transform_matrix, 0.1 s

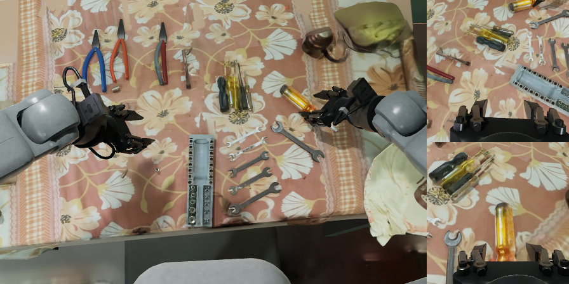R 492 -294 30, 37 40 -84, 72 -69 0, 61. L 406 90 169, 21 -46 -86, -90 -43 0, 57. Camera 112 -40 1167, 25 -1 -97, -5 -100 0
right matrix: 0.580 0.723 0.375 0.492 0.605 -0.691 0.396 -0.294 0.545 -0.003 -0.838 0.030; gripper: 0.061
left matrix: 0.369 -0.904 0.215 0.406 -0.781 -0.427 -0.456 0.090 0.504 0.001 -0.864 0.169; gripper: 0.057

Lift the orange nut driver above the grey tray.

right matrix: 0.581 0.726 0.368 0.494 0.610 -0.688 0.394 -0.289 0.539 -0.004 -0.842 0.020; gripper: 0.062
left matrix: 0.368 -0.905 0.216 0.406 -0.781 -0.426 -0.456 0.090 0.504 -0.001 -0.864 0.169; gripper: 0.058
